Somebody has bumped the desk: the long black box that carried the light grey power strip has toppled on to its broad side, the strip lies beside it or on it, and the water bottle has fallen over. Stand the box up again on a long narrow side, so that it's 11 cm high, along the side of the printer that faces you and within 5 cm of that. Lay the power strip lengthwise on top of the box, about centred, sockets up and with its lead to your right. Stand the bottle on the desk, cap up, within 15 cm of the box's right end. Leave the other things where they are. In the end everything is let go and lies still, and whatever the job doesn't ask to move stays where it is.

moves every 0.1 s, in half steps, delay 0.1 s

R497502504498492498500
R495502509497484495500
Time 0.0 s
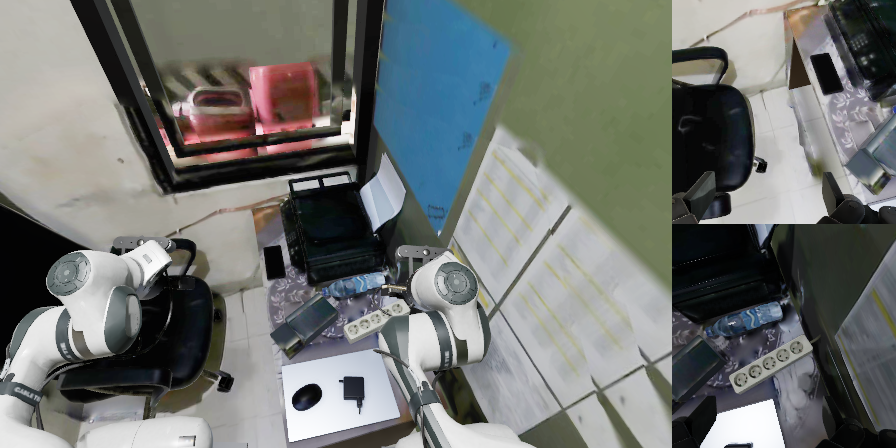C548 R551699367500589546600504493089e569647217 L402696372504587548600498496090e416647221

R489508521493466491489
R483514532488450486489
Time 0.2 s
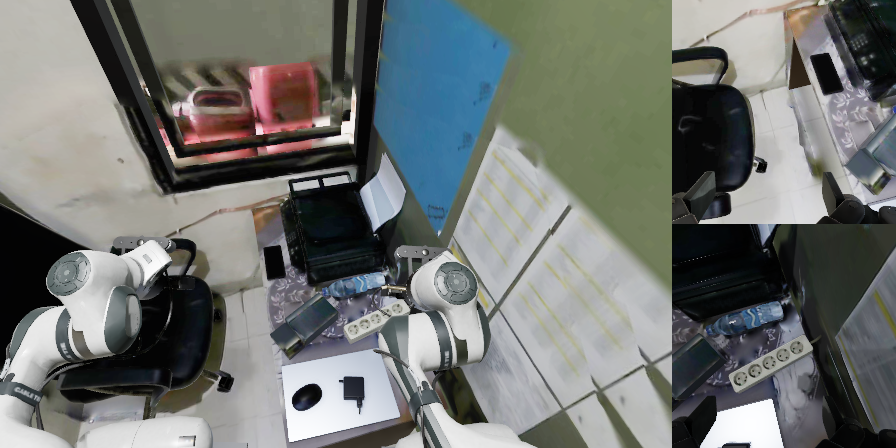C548 R550700367499589546600502498086e570646218 L402696372504587548600498496090e416647221

R475522545486436484482
R470528556483430481491
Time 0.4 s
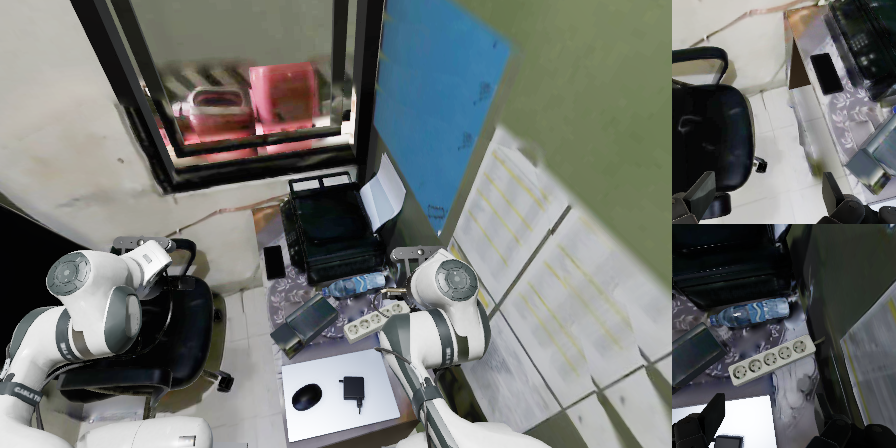C548 R549701368496590543599498512076e573643221 L402696372504587548600498496090e416647221

R465540562483426481484
R462550565483424479492
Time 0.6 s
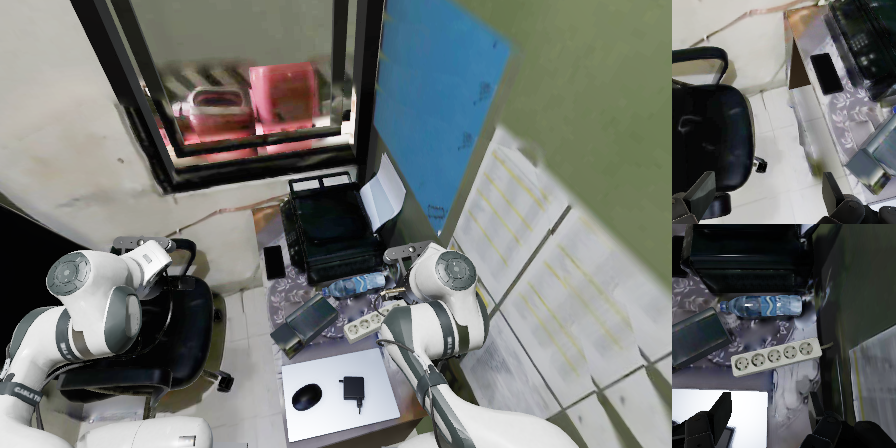C548 R547704370493592539595495530066e576638228 L402696372504587548600498496090e416647221

R458562567483422481484
R456572568484422482491
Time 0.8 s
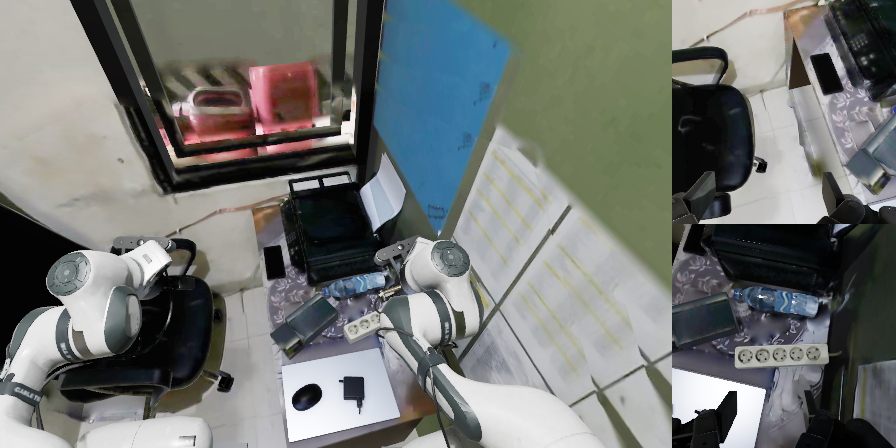C548 R543709374490594533587493548058e579633236 L402696372504587548600498496090e416647221

R454580568484422484484
R453586570486422484491
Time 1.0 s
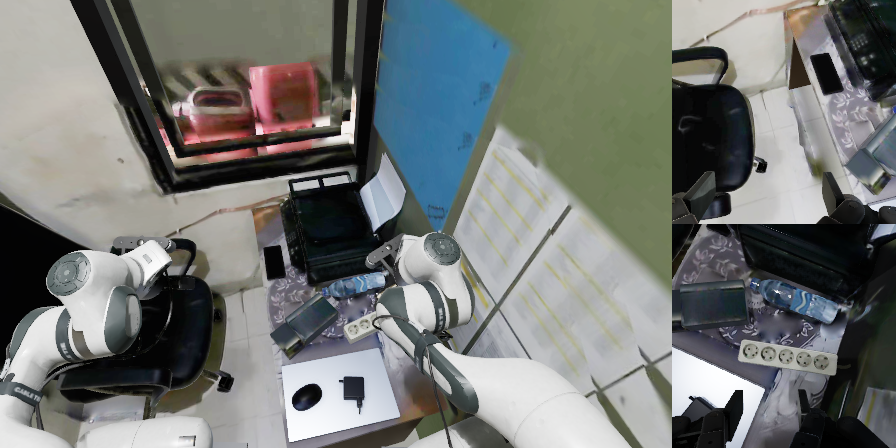C548 R540715377487595527576492564049e580628245 L402696372504587548600498496090e416647221

R451594570486422484484
R447598571488422484491
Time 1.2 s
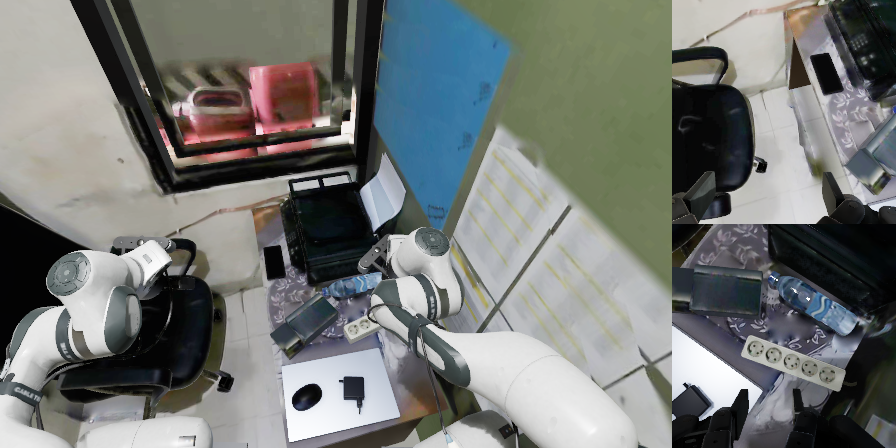C548 R536721380486597521562492578039e580625256 L402696372504587548600498496090e416647221

R445604571488422486485
R441606570490422488491
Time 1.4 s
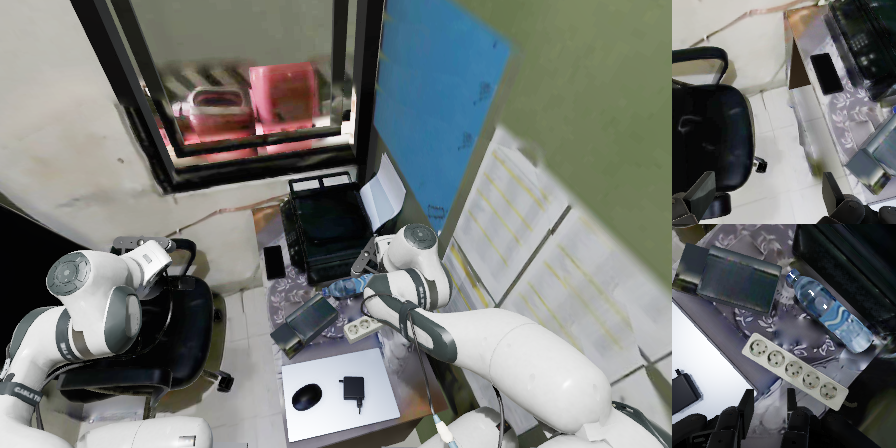C548 R532729383486598516545492589030e577622266 L402696372504587548600498496090e416647221

R441608572489422490487
R441610572491422491494
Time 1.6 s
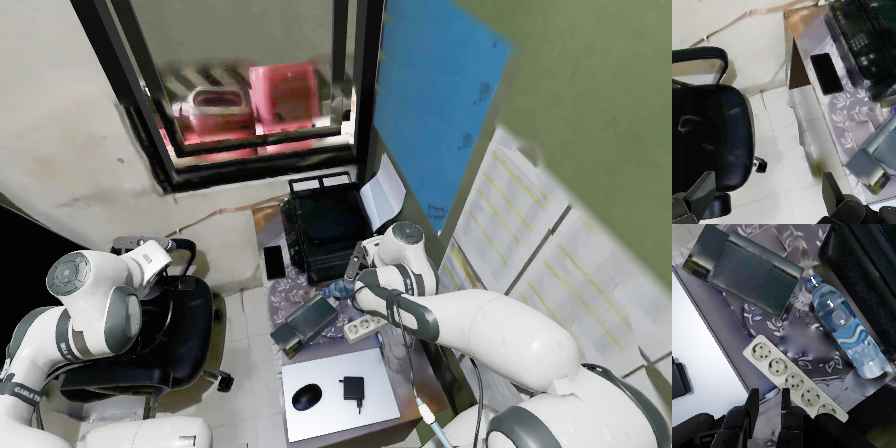C548 R529735385486598511531494595023e574621275 L402696372504587548600498496090e416647221

R443610575493422491500
R445610575495422491500
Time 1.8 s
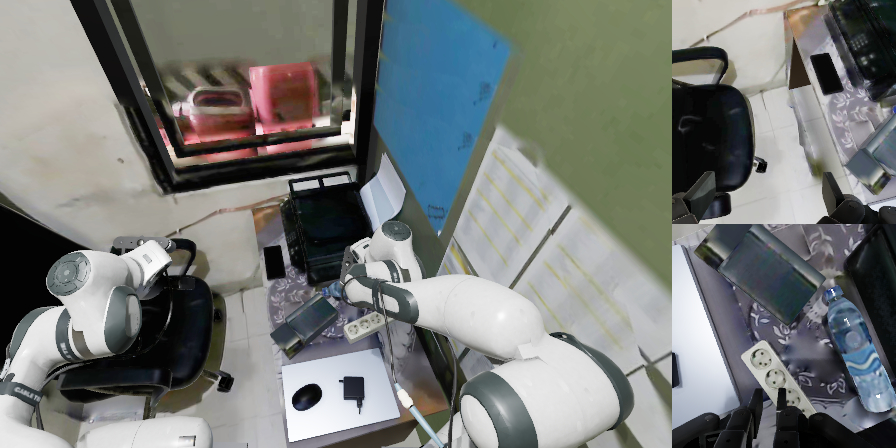C548 R524745388486599504507497600017e566620287 L402696372504587548600498496090e416647221

R445606575497422492500
R447602575497422492500
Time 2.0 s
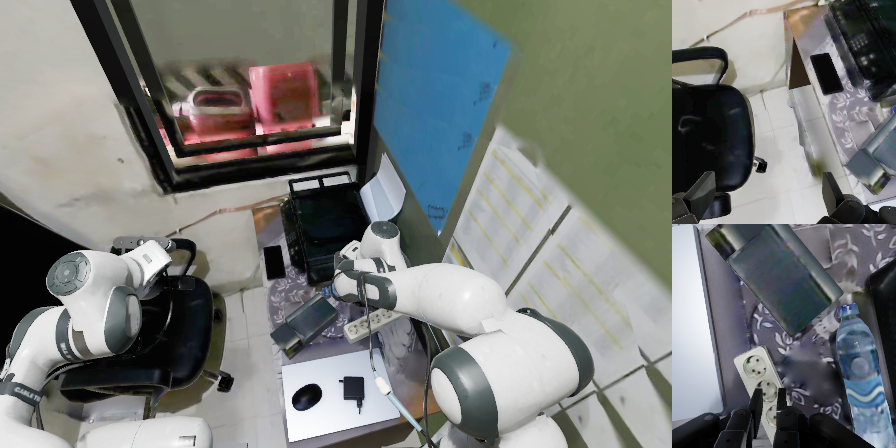C548 R521751391487599501492498600017e560621294 L402696372504587548600498496090e416647221

R447596573499422492500
R447590571501422492500
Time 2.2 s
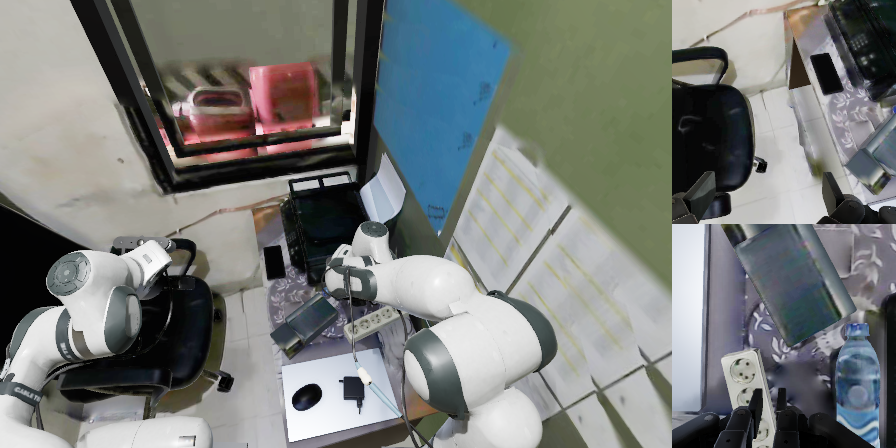C548 R518758394489599498473499596017e553624302 L402696372504587548600498496090e416647221

R450578565501428494500
R457566562503436496500
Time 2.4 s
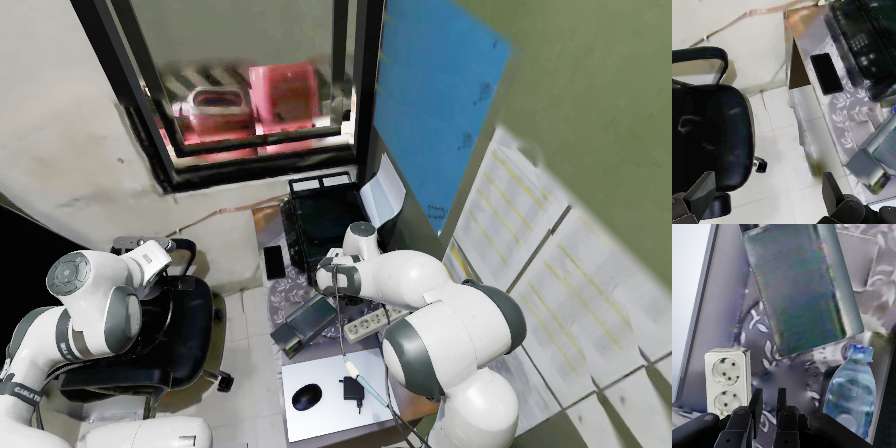C548 R514764398493600496454500589017e546628308 L402696372504587548600498496090e416647221

R470546552502454500500
R480528542502470502500
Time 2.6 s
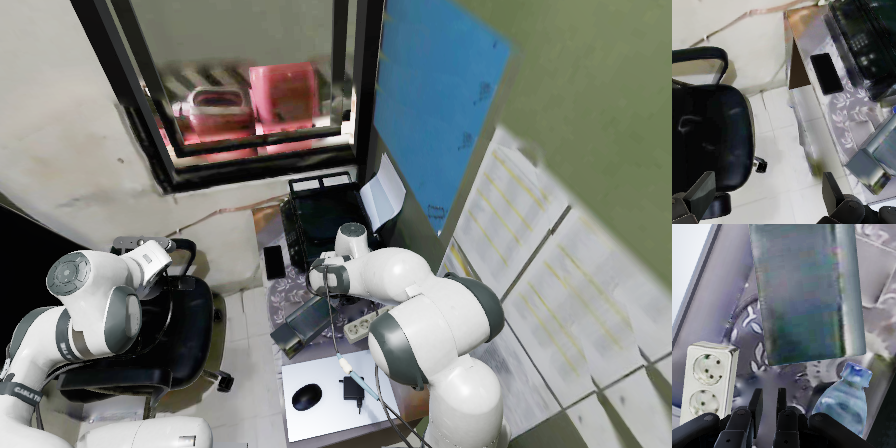C548 R511770401496600495439502579017e542631314 L402696372504587548600498496090e416647221

R487512532502484502500
R490502525501492504500
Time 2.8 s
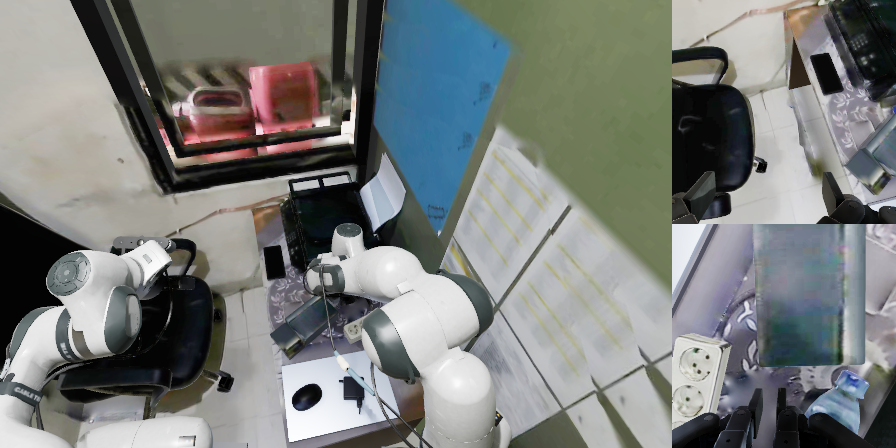C548 R511772402496600494435502576017e540633316 L402696372504587548600498496090e416647221

R491496519501496504500
R492496515
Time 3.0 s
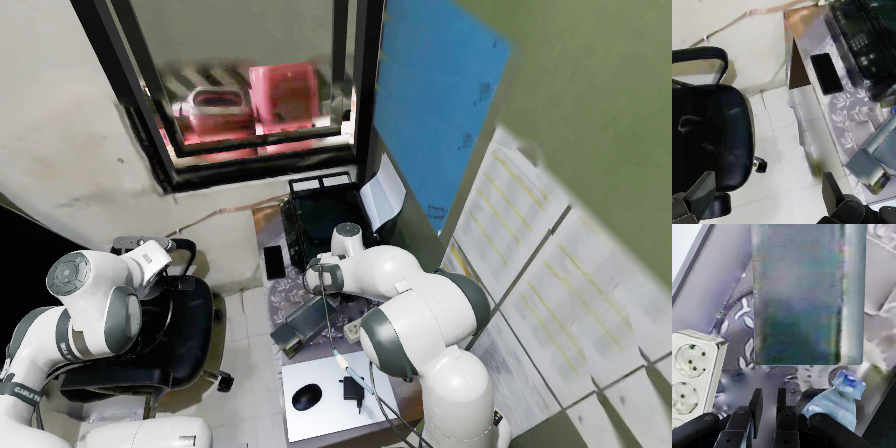C548 R510772403496600495434502575017e540633316 L402696372504587548600498496090e416647221

R492496515
R492496513
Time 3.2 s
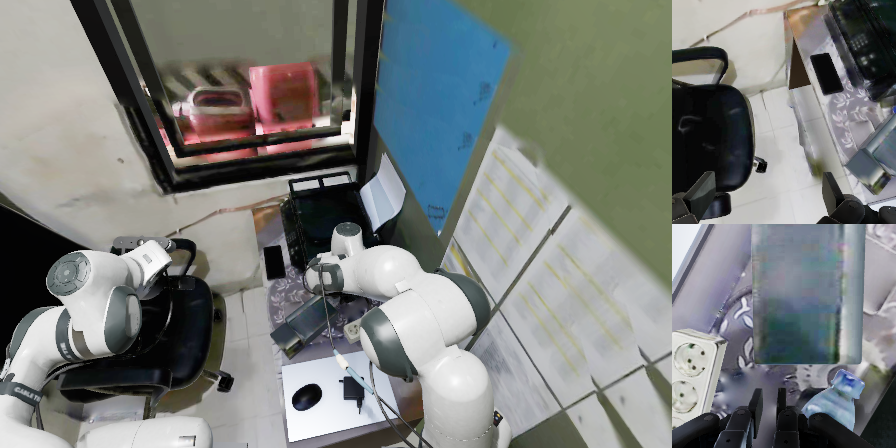C548 R510772403496600495434501575017e540633316 L402696372504587548600498496090e416647221

R494498511
R497500508
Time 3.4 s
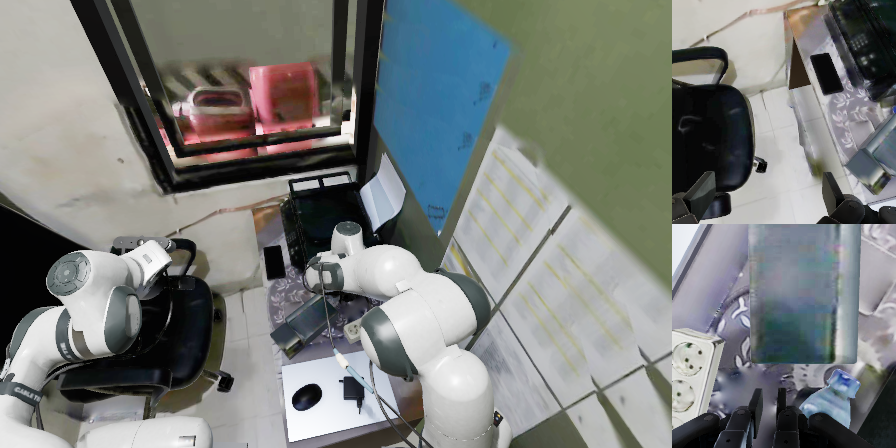C548 R510772404495600495433501575017e540634317 L402696372504587548600498496090e416647221

R497502504
hold
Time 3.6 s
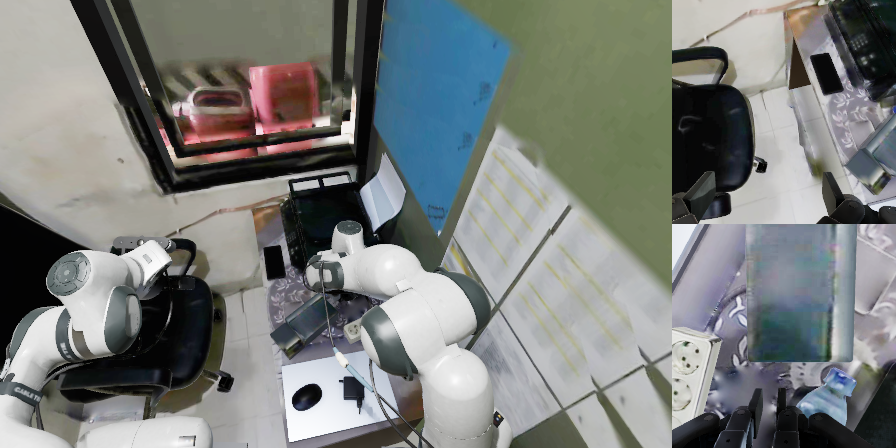C548 R510772405495600495433500575017e540634317 L402696372504587548600498496090e416647221

hold
hold
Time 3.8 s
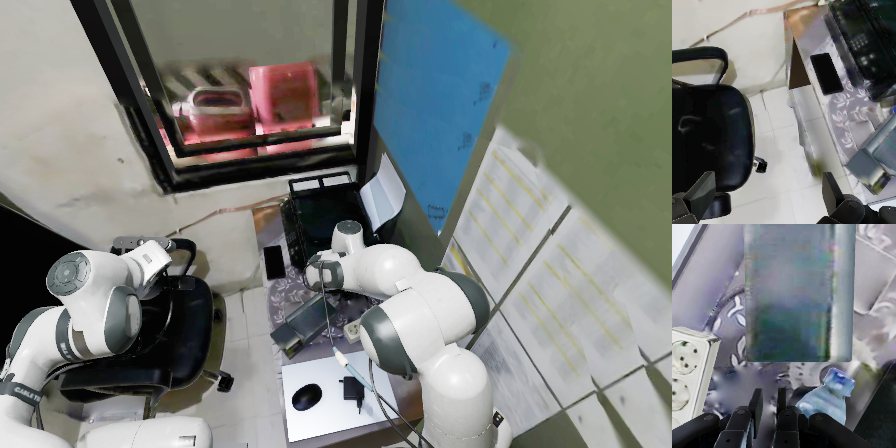C548 R509772405495600495433500575017e540634317 L402696372504587548600498496090e416647221

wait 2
R500510498
R498520498
R497544495
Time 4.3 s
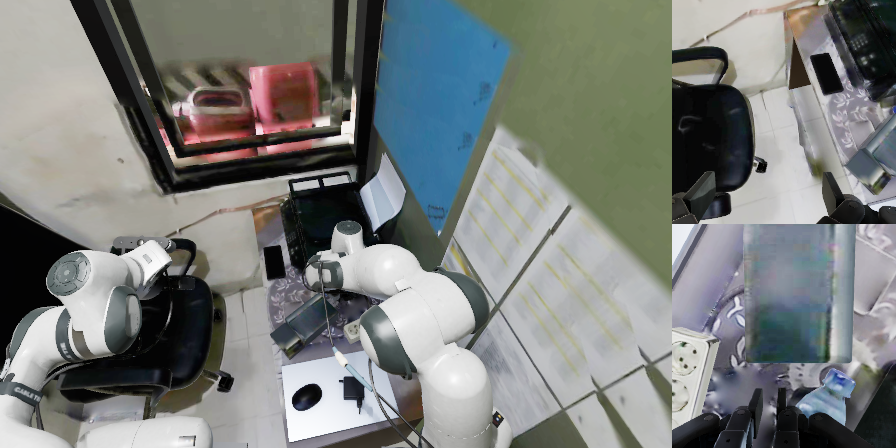C548 R509773405495600495433500575017e539634318 L402696372504587548600498496090e416647221

R494566497
R490576497
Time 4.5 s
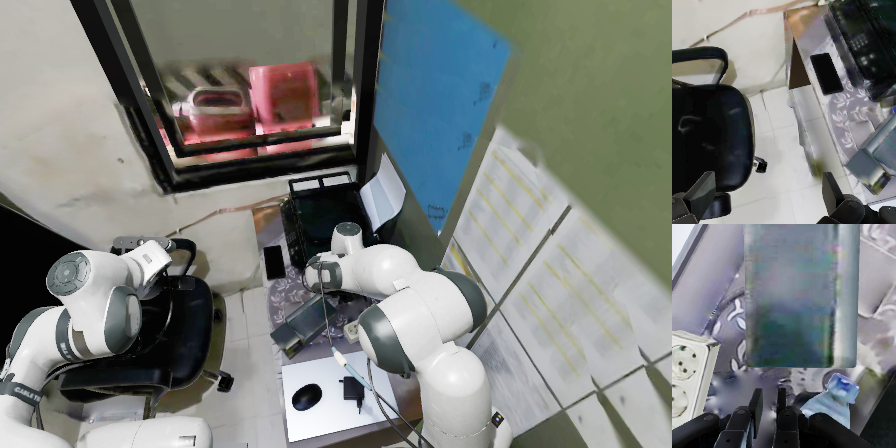C548 R509776404494600494433501575017e538636319 L402696372504587548600498496090e416647221

R489578494
R484560484504508499500
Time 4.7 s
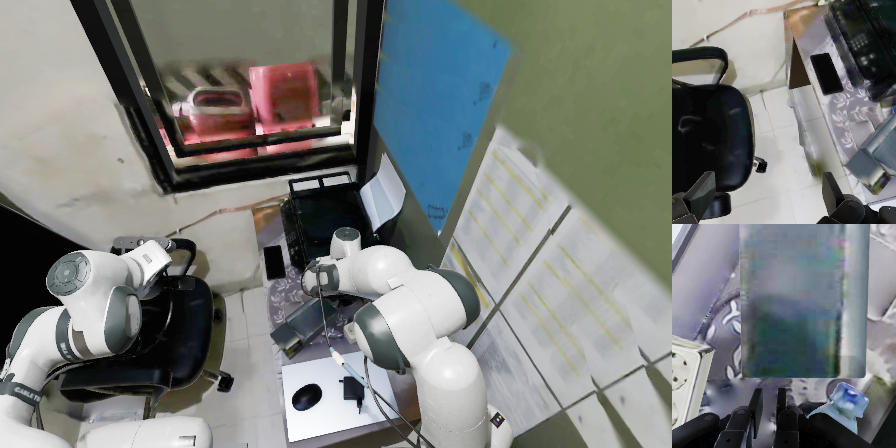C548 R508780403494600493433501575017e537637321 L402696372504587548600498496090e416647221

R481540475504514499500
R480518459504528499500
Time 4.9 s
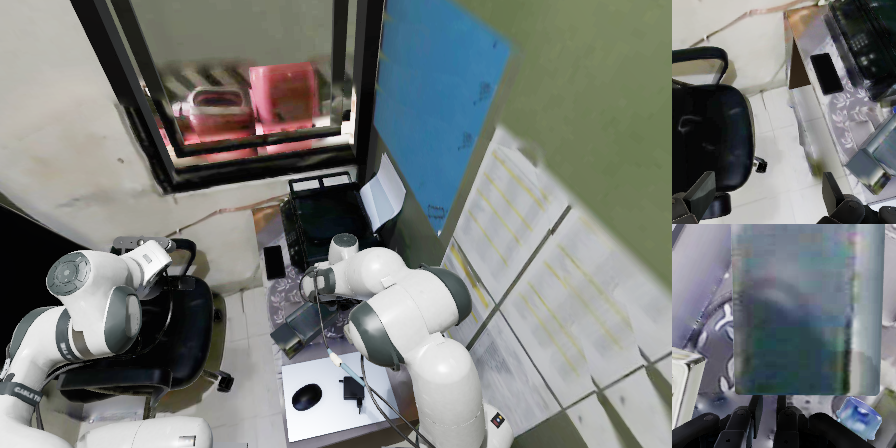C548 R507786402495600494434501576017e535640323 L402696372504587548600498496090e416647221

R476506440504540499500
R471500425502548500500
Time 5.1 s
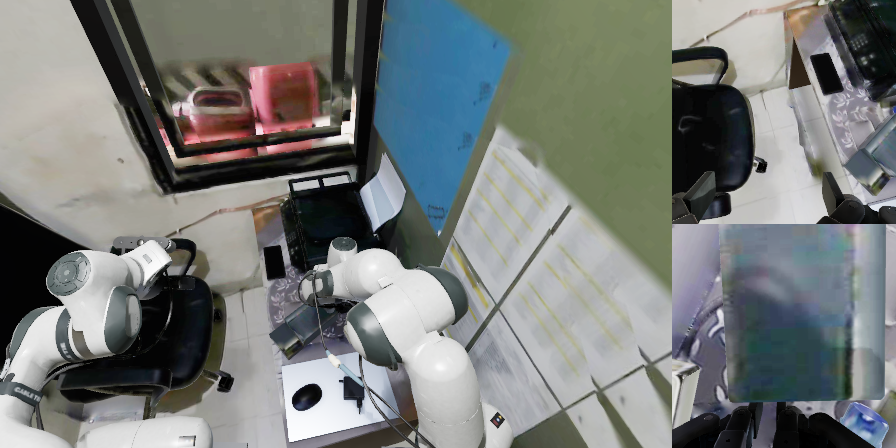C548 R506787401495600494439501579017e534640323 L402696372504587548600498496090e416647221

R466494412502550500500
R464486412502550500500
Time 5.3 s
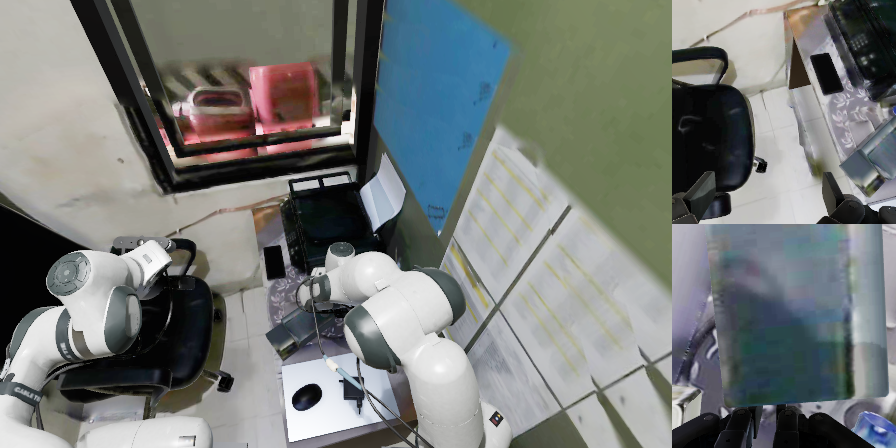C548 R504789397494600495448501585017e533640322 L402696372504587548600498496090e416647221

R466482414504550501500
R471480425504546501500
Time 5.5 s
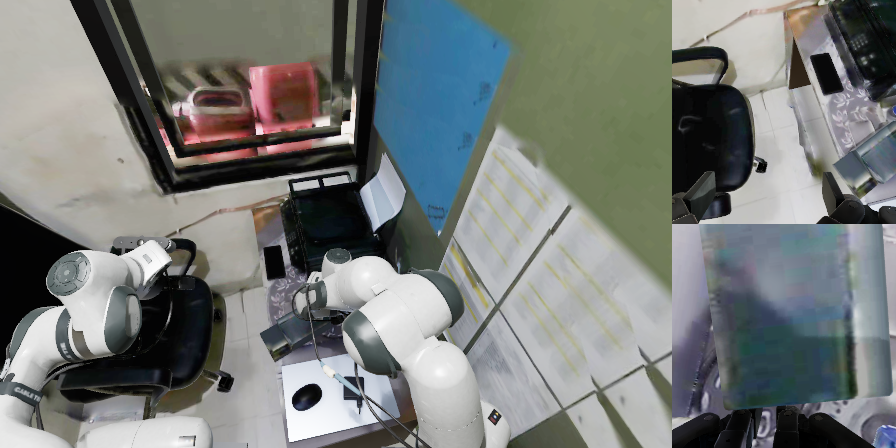C548 R500789391494600496461502592017e532638319 L402696372504587548600498496090e416647221

R477480434504540501500
R487480450502530500500
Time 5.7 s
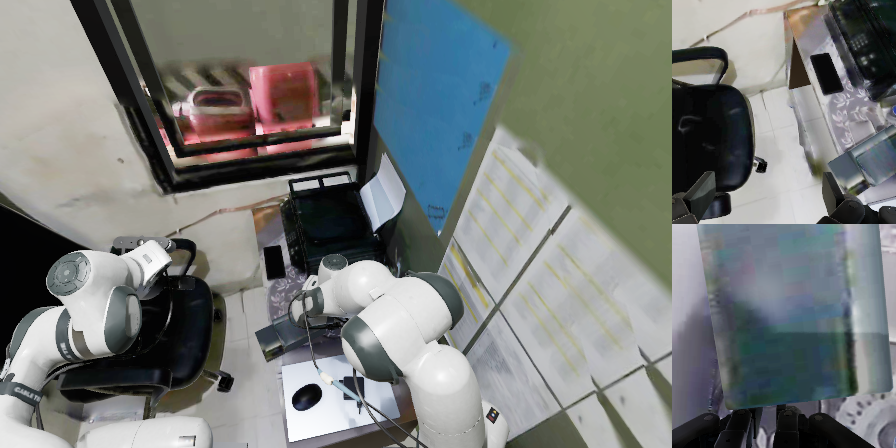C548 R498789387493600496470501595017e531637317 L402696372504587548600498496090e416647221

R495480463502522500500
R510468475504516501500
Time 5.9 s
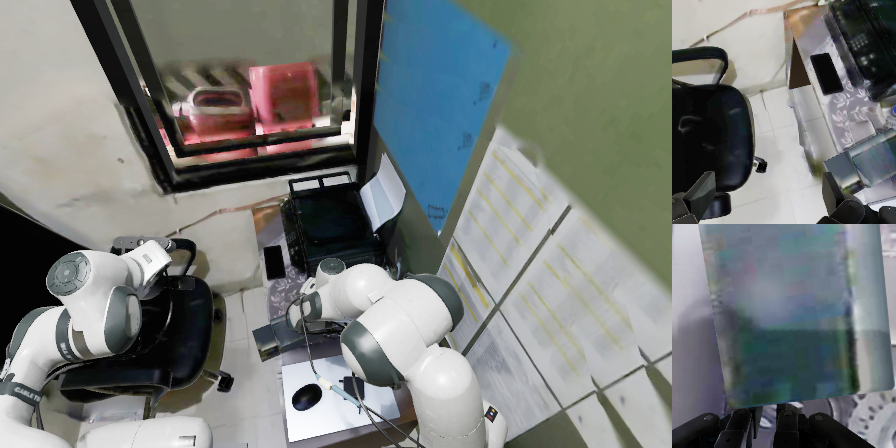C548 R497789385493600496475502597017e531637315 L402696372504587548600498496090e416647221

R519458483504510501500
R532432490507508497500
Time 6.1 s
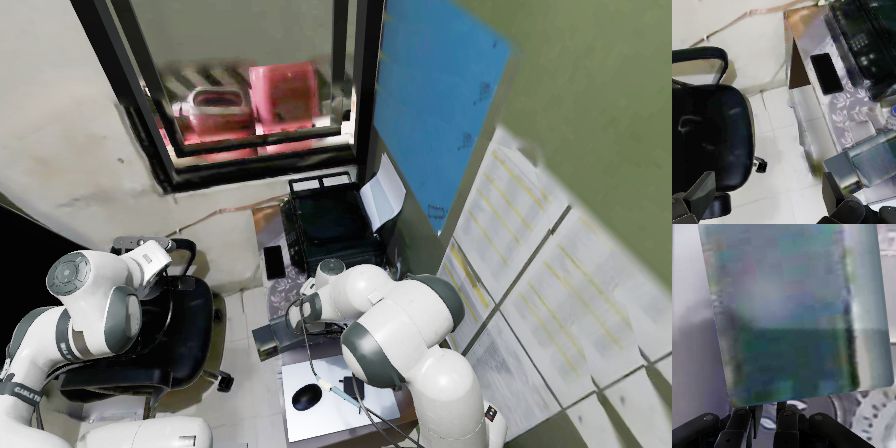C548 R497788385493600497477502597017e532636315 L402696372504587548600498496090e416647221

R545412494509506493500
R558404506516506486518
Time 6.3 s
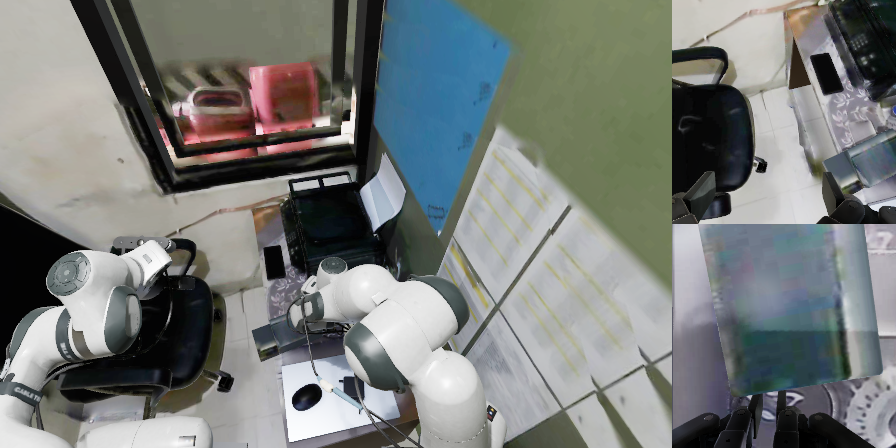C548 R498785386493600498478500597017e533634313 L402696372504587548600498496090e416647221

R563404511523506481518
R566422530530508476532
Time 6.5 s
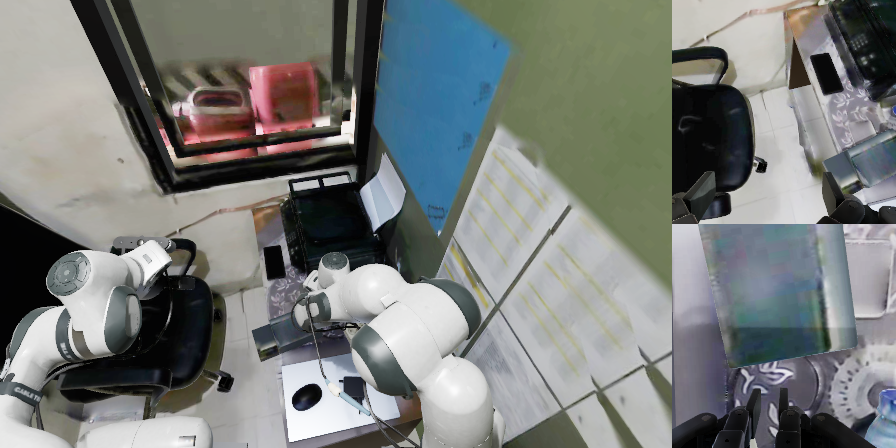C548 R503777390499600505478495597030e537631309 L402696372504587548600498496090e416647221

R566440546532508474522
R567462570536508473532
